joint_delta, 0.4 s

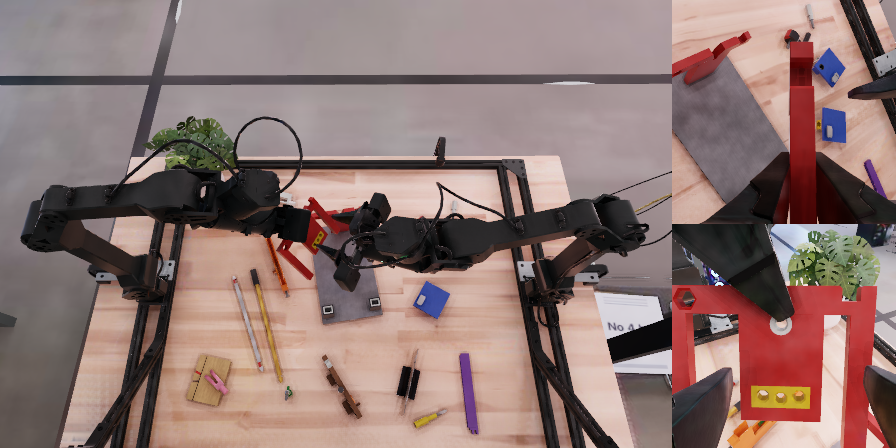R joints 6 93 74 -6 28 12, 32 30 292, 39 84 -36, 91 -42 1, 61. L joints 3 81 84 -52 -12 -63, 46 87 300, 23 -65 -73, -41 -74 53, 10. Camera -303 8 1029, 43 1 -90, 1 -100 -1

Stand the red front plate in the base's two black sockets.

R444299383372353437501 L443681559547518776490
